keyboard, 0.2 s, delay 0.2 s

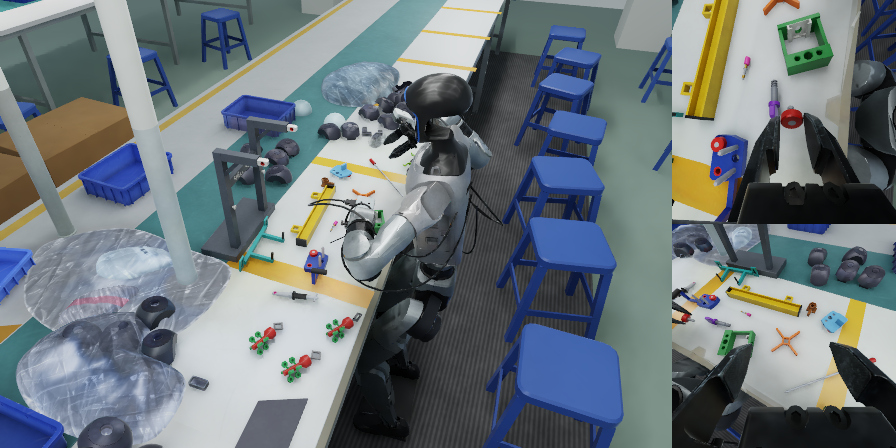R 162 717 1254, -80 60 -10, -8 6 100, 82. L 62 821 962, 4 77 64, 98 10 -18, 22. Camera 893, 0 63 78, 100 0 0

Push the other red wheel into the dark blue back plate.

L> a25 r6 s4 k5 e11 j6 x22
